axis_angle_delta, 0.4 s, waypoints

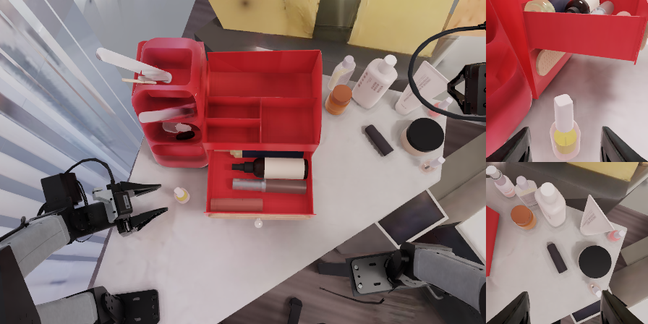R 269 -355 321, 50 -2 -87, -1 -100 2, 49. L 214 181 74, 21 -96 -18, -98 -21 -2, 49. Camera 57 23 798, 28 -4 -96, -14 -99 0

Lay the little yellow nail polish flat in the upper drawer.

right position: 0.1 0.0 0.0; rotation: 0.89 0.41 -0.20 0.2; gripper: 4.8
left position: -0.2 0.1 0.0; rotation: -0.77 0.63 0.06 3.1; gripper: 4.9
